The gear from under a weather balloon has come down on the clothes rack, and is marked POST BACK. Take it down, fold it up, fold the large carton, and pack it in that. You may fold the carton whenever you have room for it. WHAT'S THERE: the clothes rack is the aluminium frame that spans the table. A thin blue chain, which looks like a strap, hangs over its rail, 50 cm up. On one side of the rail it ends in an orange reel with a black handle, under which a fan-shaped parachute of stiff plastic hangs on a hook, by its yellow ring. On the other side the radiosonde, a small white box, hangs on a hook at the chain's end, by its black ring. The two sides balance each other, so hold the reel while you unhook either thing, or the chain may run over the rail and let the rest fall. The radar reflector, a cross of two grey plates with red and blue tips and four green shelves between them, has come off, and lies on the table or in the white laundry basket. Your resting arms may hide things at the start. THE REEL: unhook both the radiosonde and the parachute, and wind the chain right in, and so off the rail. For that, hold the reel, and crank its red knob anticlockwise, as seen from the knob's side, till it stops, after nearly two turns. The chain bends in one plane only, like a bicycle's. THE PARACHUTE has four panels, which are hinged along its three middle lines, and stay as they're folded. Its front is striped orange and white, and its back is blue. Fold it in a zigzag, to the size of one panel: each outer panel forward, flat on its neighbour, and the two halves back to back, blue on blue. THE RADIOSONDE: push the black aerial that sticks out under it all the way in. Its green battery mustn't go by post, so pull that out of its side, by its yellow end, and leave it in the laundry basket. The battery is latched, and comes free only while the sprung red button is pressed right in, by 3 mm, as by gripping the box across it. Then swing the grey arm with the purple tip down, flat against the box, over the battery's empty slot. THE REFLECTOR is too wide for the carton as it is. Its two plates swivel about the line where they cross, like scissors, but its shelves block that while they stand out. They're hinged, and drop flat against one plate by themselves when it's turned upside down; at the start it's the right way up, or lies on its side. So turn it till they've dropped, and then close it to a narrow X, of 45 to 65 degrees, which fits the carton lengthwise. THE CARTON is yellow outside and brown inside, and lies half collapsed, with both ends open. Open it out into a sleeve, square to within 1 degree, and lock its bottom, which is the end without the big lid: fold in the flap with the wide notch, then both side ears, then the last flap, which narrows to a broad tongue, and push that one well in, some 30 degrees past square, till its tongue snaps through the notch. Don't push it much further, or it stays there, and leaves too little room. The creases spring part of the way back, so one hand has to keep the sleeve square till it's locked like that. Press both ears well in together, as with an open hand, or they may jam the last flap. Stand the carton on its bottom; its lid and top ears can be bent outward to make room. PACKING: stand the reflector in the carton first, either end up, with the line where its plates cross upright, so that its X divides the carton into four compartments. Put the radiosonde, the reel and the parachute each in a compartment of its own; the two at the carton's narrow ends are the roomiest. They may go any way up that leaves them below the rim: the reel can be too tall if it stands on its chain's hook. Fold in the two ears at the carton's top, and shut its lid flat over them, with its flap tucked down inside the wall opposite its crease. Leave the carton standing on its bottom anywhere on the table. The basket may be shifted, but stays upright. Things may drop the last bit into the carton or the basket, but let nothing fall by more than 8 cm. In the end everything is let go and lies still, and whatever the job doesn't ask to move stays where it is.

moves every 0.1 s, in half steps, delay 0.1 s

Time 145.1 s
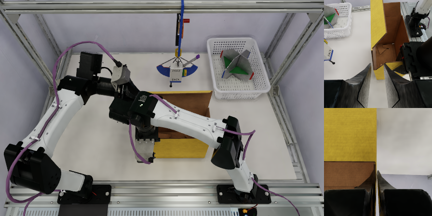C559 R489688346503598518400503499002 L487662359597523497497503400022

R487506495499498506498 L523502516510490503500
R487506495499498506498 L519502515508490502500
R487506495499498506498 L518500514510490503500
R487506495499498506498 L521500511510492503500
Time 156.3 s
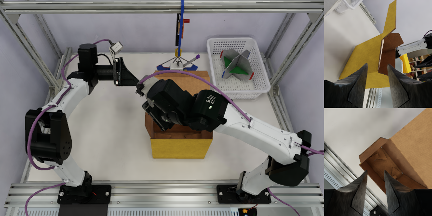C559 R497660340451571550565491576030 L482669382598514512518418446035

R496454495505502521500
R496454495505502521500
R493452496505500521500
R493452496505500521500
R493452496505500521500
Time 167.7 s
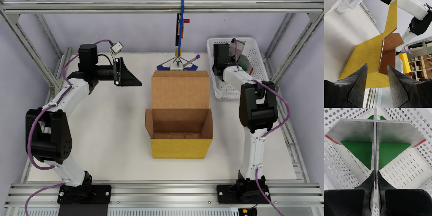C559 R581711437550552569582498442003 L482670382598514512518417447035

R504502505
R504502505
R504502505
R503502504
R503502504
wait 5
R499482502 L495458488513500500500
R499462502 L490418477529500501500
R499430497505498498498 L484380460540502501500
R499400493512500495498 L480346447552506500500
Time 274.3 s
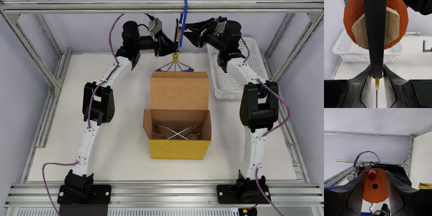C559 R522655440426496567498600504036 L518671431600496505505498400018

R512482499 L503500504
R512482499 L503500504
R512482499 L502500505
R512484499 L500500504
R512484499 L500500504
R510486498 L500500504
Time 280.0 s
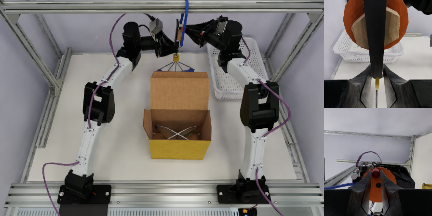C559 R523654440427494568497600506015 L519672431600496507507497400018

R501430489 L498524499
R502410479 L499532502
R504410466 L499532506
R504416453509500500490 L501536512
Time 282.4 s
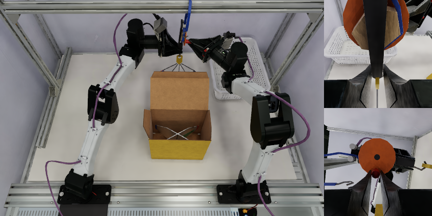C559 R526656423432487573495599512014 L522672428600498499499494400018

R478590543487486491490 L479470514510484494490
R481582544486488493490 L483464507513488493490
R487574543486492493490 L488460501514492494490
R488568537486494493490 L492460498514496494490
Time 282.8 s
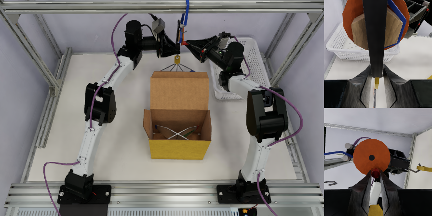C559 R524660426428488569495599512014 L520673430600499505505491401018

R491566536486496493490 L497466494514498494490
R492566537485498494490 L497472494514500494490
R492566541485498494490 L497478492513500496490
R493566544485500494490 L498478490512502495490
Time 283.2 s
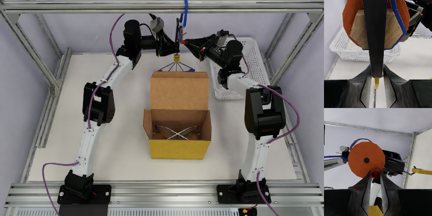C559 R523660428427487567495599513015 L519671430600498507507492401018

R495562545485500494490 L498482490511502497490
R497562541485500494490 L500482491511502497490
R499562538482502495490 L500484491511502497490
R499564533482502495490 L500486491509504496490
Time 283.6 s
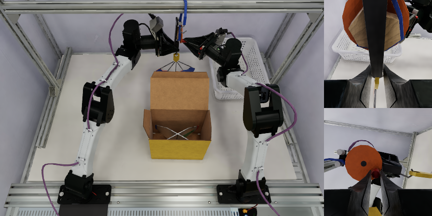C559 R522660430426487566495599514015 L518670430600498509509493401018

R500564531482502495490 L499488493509504496490
R500562531484504496490 L499488493509504496490
R500562530484504496490 L500488491509504496490
R500564530484504496490 L500488491508504497490
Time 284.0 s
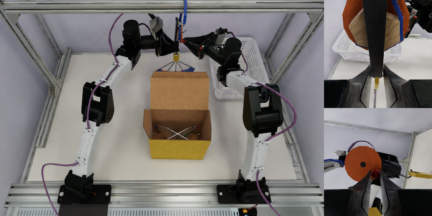C559 R522661430426488566495599513015 L518670430600497509509493401018

R500564530484504496490 L500488491508504497490
R500564530484504496490 L499488493508504497490
R500564530484504496490 L499488493508504497490
R500564530484504496490 L499488493508504497490
R500562530484504496490 L500488491508504497490
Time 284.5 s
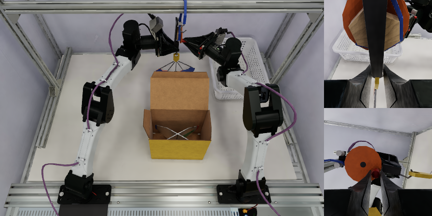C559 R522661430426488566496599513015 L518670430600497509509494401018

R500562530484504496490 L500488491508504497490
R501562528484502496490 L500488491508504497490
R501560525484502496490 L499486493508504497490
R501558525484502496490 L499484493508504497490
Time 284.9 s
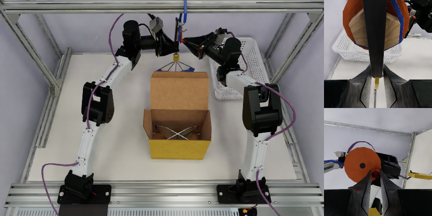C559 R522661431426488566496599513014 L518671430600497509509493401018

R501556523484502496490 L500484491508504497490
R501556523484502496490 L500484491508504497490
R501556523484502496490 L500484491508504497490
R501556523484502496490 L500484491508504497490
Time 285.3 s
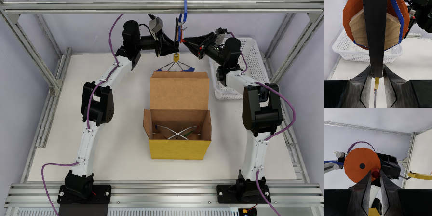C559 R522661431426488566496599513015 L518671430600497509509493401018

R501556523484502496490 L500484491508504497490
R501554521486502497490 L499484493508504497490
R501550516486502497490 L499480493508502497490
R502550514486502497490 L499480493508502497490
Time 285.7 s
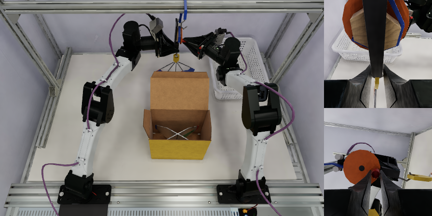C559 R522662432426489566496599512014 L518671430600497509508493401018

R502550514486502497490 L500480491508502497490
R502548514486502497490 L499478493508502497490
R502546514486502497490 L499476493508502497490
R502546514488502498490 L499476493508502497490
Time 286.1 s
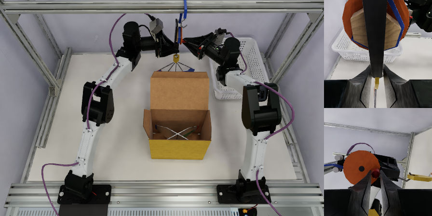C559 R522663432426489566496599512014 L518672430600497509508494401018

R502546514488502496490 L499476493508502497490
R502546514488502496490 L499476493508502497490
R502544514488502498490 L499476493508502497490
R503522533488502498490 L498488495508502497490
R502500553488502496490 L498498495508502497490
R503500551488502496490 L500500496506502497490
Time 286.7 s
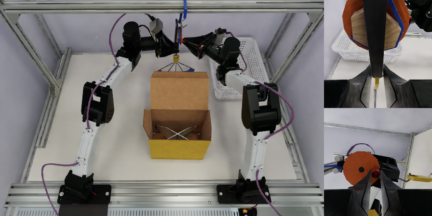C559 R522662433426489566496599512015 L518672430600497508508495400018

R504500558488502498490 L501504489
R506510566485502499490 L500512482
R506502566487504500490 L500520482
R513498558487506500490 L505522482499506502490
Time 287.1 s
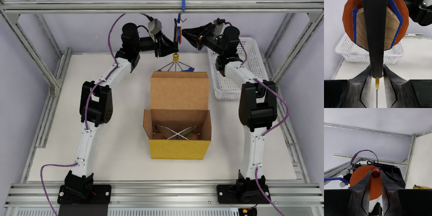C559 R520656440423489563497599513015 L517671430599495512512496401018

R521496547485512499490 L508518480504512502490
R527480543488516501490 L512520477503516504490
R529468535493518501490 L514526478503518504490
R532460530495520502490 L514532478500518504490
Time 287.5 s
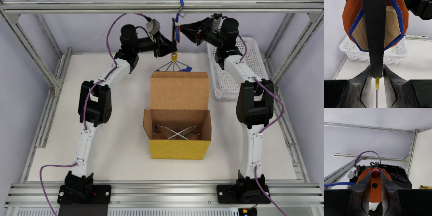C559 R518654442421494560498600507015 L516671432599494516516496401018

R534454522498520504490 L515534481500518504490
R533442515503520504490 L515538483499518506490
R535432502505520503490 L515540488499520506490
R534422491505520503490 L515540492500520504490
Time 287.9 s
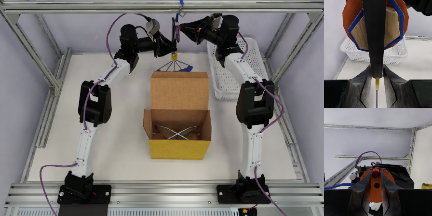C559 R518653442420497560498600503015 L516671432599493516516497401018

R533420479507520504490 L515544497500518504490
R532432469505518503490 L514560503495516506490
R528452463503516504490 L511580513489514508490
R524462458503512504490 L509590522486510509490
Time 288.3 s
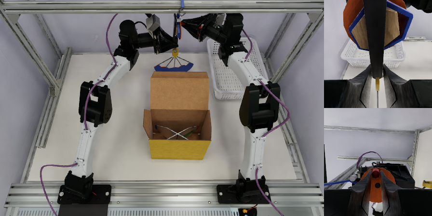C559 R520646438423496564498600504015 L517664430599491510510504401018

R519470451505508503490 L508592529482504509490
R512472443507502504490 L505590534480500508490
R505474437510496503490 L501586541478496509490
R501478437511494501490 L497584550478492507490
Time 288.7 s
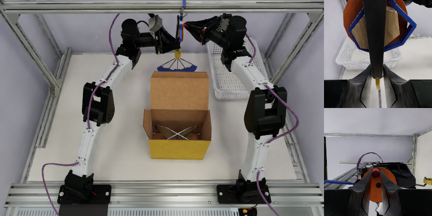C559 R524645435430497571498600502015 L520663427600492500501507400018

R492484437509488500490 L491584556476486508490
R486488445507484499490 L485588560474482507490
R484492449505482498490 L479586566472478506490
R481498450505482498490 L477586571473476504490
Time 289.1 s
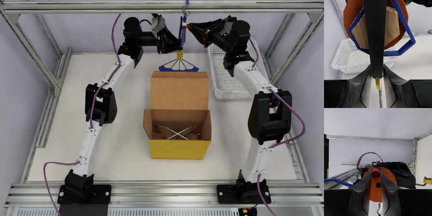C559 R526644432433495574497600504014 L522663425600493494495509401018

R481500445505482498490 L478584572473476504490
R480502442504480497490 L477580574473474504490
R477504441504480497490 L476578577473472504490
R475504444502478496490 L474576581473470504490
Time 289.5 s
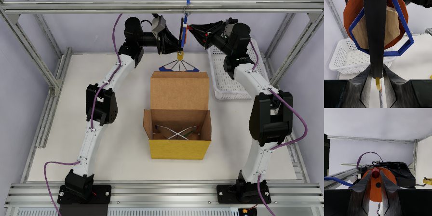C559 R527645430435494575497600505014 L522663424599494491492509401018

R473506448502476496490 L475578584474468502490
R471506451500476496490 L473578587474466502490
R470508453500474496490 L472582589474466502490
R470508453500474496490 L472582589474466502490
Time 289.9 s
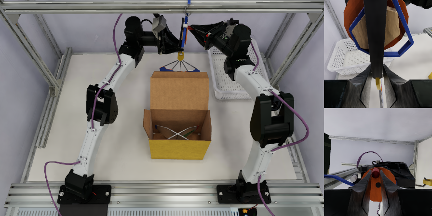C559 R528644429436493576496600507014 L523663423599494490490509401018

R470508453500474496490 L472582589474466502490
R470508453500474496490 L472582589474466502490
R470508453498474495490 L472580589472466501490
R470510453498474495490 L470582588472466501490
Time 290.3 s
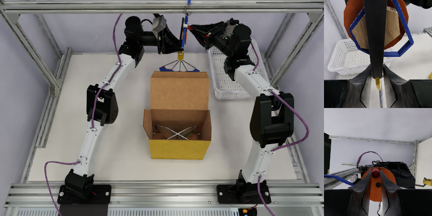C559 R528644429436492576496600507014 L523662423599494490490509401018

R468510452498474495490 L471582586472466501490
R468510452498474495490 L471582586471466503490
R468510452498474495490 L471582586471466503490
R467516463498474495490 L471582577471466503490
R468524474498474495490 L470580568471466503490
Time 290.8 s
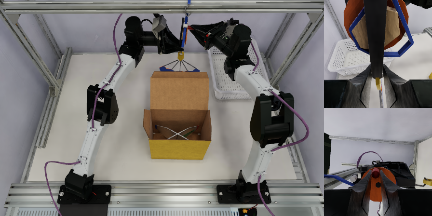C559 R528644429436492576496600507014 L523663423599494490490510401018

R466530487500474496490 L470580559471466503490
R465528498504476497490 L468566549472466501490
R467528508505478496490 L469550542478468502490
R469520511506480497490 L472536537484472501490
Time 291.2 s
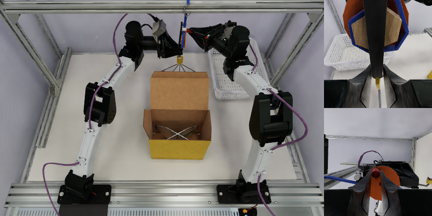C559 R527649430433496574497600503014 L522669423600495494494503400018

R476510512508484497490 L474524532488476501490
R480504508508488497490 L479518532491480500490
R483506511508492497490 L482518527493482501490
R484510514507492499490 L482518522494486499490
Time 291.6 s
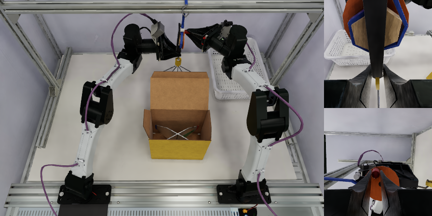C559 R525650431429496570497600503014 L520670423600495499499500400018

R484514519507494499490 L482518518493486501490
R486516522507496499490 L484516514496488500490
R491514522 L486514511496490500490
R493510521 L490510511497492501490
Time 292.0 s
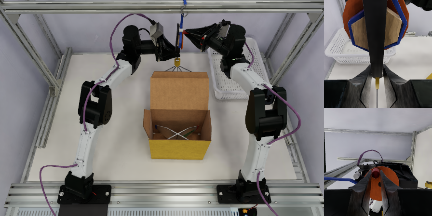C559 R523651432427495568497600504014 L519671423600496503503498400018

R496508521 L491508513498494499490
R497508519 L493508514500494500490
R499508520 L493508514
R499510520 L493508514
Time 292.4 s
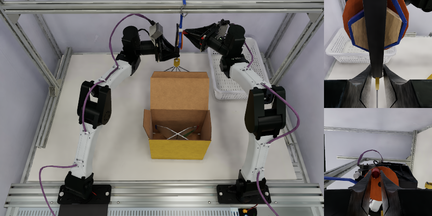C559 R523652432426495567497600505014 L519671423600495504504497400018

R499510520 L493508514
R497510519 L494508512
R499510520 L494508512
R499510520 L493508514
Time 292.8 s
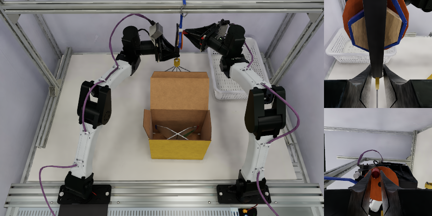C559 R523652432426495567497600505014 L519671423600495504504497400018

R499510520 L493508514
R499510520 L493508514
R499510520 L494508512
R500510518 L494508512
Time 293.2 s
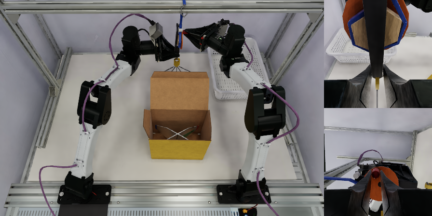C559 R522652432426494567497600506015 L519671423600495505505497400018

R503506513 L495508509
R504502509 L498508508
R505498507 L499508506
R505498507 L499508506
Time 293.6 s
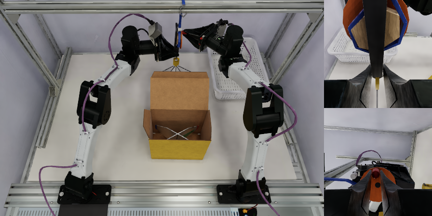C559 R522653433425494566497600506014 L518671424600495506506497400018

R505498507 L499508506
R505498507 L499510506
R505498507 L499508506
R506498505 L499508506
R506498505 L497508505
R504498505 L497510505
R504498505 L497510505
R504500505 L497510505
R504480509 L498518504
R504462513 L497526501
R504438505 L499534502
R509416491 L500544500
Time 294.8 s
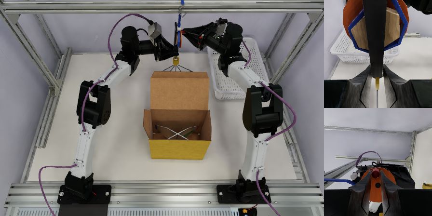C559 R521652434425495566498600505015 L517671425599494508508499400018

R514418473 L504548502494504503490
R519420458504506505490 L503550506491506504490
R520420443506506505490 L507550508488506505490
R518422430509506505490 L508548511488506505490
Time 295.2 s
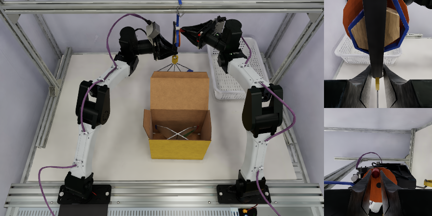C559 R520651434425499566500600501015 L517669425599493509509502400018

R515430422511502506490 L505548521486504506490
R510444420511498506490 L500554530483500507490
R503464416508494506490 L498562539480496508490
R497482415506488505490 L492568550478490507490
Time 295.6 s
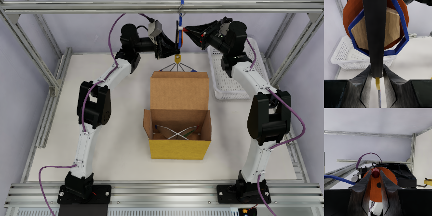C559 R523646429431497572500600504015 L520665421600493500500507400018

R492498415503486504490 L486570558477486506490
R489508413501480503490 L481564567478482504490
R482518412501478503490 L478558572476476503490
R476530411500474500490 L475550579477472501490
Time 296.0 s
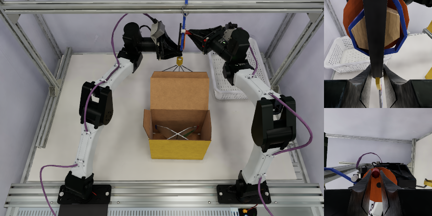C559 R526646425436494577498600507014 L522665418599495491492507401018

R472526420498470499490 L472548585477468501490
R466534422495468497490 L469542590479464501490
R463540424492466498490 L467536593479460501490
R461548423490464497490 L467536593480460499490
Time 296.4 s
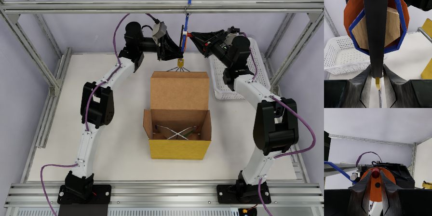C559 R528648423439490579497599511014 L523666416599496487487506401018

R460542425488464496490 L466536597480458499490
R461526428495464497490 L464538596479458498490
R466512435499468497490 L466544588478462500490
R473510443501472498490 L468546578477468501490
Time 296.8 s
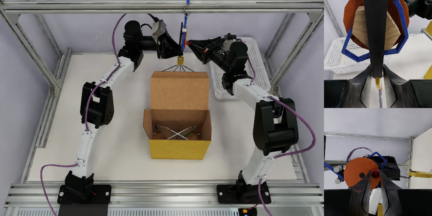C559 R526655420435494576498600506014 L522664419599495491492507401018

R477514448501476498490 L473544569478472502490
R480520451500478500490 L475542566478472502490
R479520453498478499490 L475542566479474501490
R480518456496480498490 L475540566481474502490
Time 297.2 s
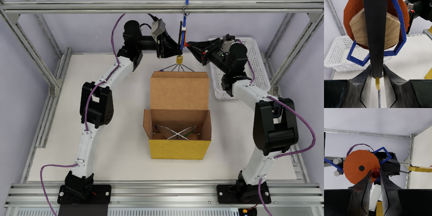C559 R525655418434493575498600508014 L522664420600495494494505400018

R479516458496480498490 L473538565484474501490
R479516458496480498490 L474538563484474501490
R479516458495480497490 L474538563484474501490
R481516459495480497490 L474538563484474501490
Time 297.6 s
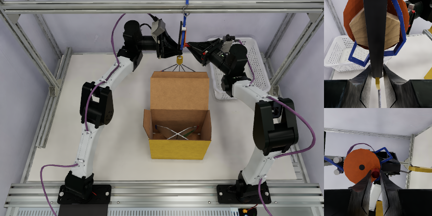C559 R525655418434492574497600508014 L522664420600495494494505400018

R481516459495480497490 L473538565484474501490
R481516459495480497490 L474538563484474501490
R481516459495480497490 L477538562484474501490
R481516459495480497490 L477538562484476501490
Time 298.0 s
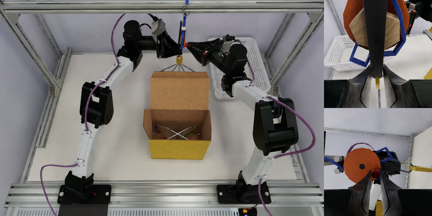C559 R525655418434492574497600509014 L521665420600495494494504400018

R482516461494480499490 L477536562484476501490
R483516464494480499490 L478534561487476500490
R482514466495482497490 L476532560488476498490
R482514466495482497490 L476530560489476499490
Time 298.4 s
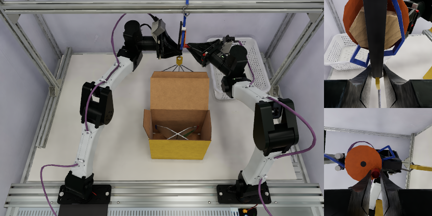C559 R525656417433491574497600509014 L521665420600496494494502400018

R482514466495482497490 L476530560489476499490
R482514466494482499490 L476530560489476499490
R481514468492482498490 L476530560489476499490
R481514468492482498490 L476530560489476499490
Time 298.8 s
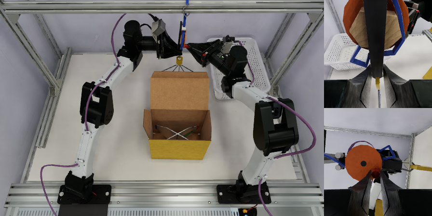C559 R525656417433491574497600509014 L521666420600496494494502400018

R483512468493482496490 L477528558489476499490
R484512469493482496490 L480522552491478500490
R486512470493484496490 L483514545492478498490
R488510471495484497490 L485506542494480499490
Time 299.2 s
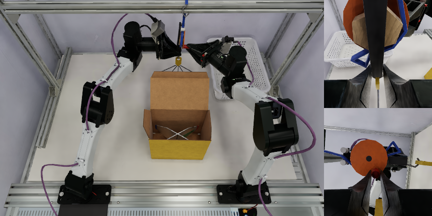C559 R524656417433492573497600509014 L521669422600496496496500400018

R488510471495484497490 L484506539494480499490
R488510471495484497490 L484506539494480499490
R486510470495484497490 L483506541494480499490
R486510470495484497490 L483506541494480499490
